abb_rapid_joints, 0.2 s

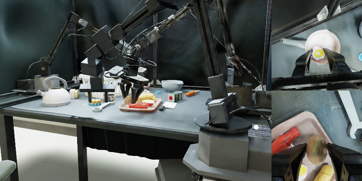R joints 16 15 21 -4 43 -46, -109 -72 32, -1 18 -98, 41 90 16, 40. L joints 32 30 1 26 45 -57, 325 75 23, 40 -8 -92, -30 -95 -5, 37. Camera -1022 -497 248, 90 39 -17, 40 -92 -1
T_ROB_R: MoveAbsJ [15.8,14.7,20.9,-4.2,43.4,-46.3], vmax, fine, tool0;
T_ROB_R: g_MoveTo 40.0;
T_ROB_L: MoveAbsJ [32.5,30.0,1.2,26.0,45.4,-56.7], vmax, fine, tool0;
T_ROB_L: g_MoveTo 37.3;

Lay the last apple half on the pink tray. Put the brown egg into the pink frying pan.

T_ROB_R: MoveAbsJ [15.7,11.4,19.3,-3.9,47.2,-47.1], vmax, fine, tool0;
T_ROB_R: g_MoveTo 0.0;
T_ROB_L: MoveAbsJ [32.5,26.9,-0.7,24.6,48.5,-55.1], vmax, fine, tool0;
T_ROB_L: g_MoveTo 0.0;
